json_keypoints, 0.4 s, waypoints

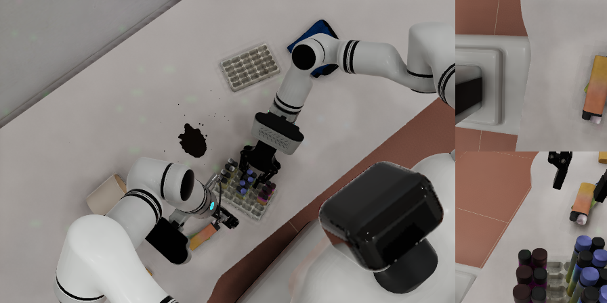R 261 -35 20, -16 63 -76, 97 25 0, 26. L 236 69 92, -21 -17 -96, 97 7 -22, 36. Camera 117 178 1203, 18 -18 -97, -70 -71 0
{"right": {"points": [280.7, -110.1, 111.9, 238.9, -40.7, 20.4, 283.5, -29.1, 20.5]}, "left": {"points": [260.4, 90.1, 207.8, 262.8, 71.3, 86.0, 208.7, 67.2, 98.3]}}

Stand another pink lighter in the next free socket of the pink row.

{"right": {"points": [280.7, -110.0, 111.9, 238.7, -40.7, 20.3, 283.7, -28.9, 20.4]}, "left": {"points": [230.7, 34.0, 193.8, 258.2, 59.0, 76.3, 202.1, 64.0, 77.7]}}
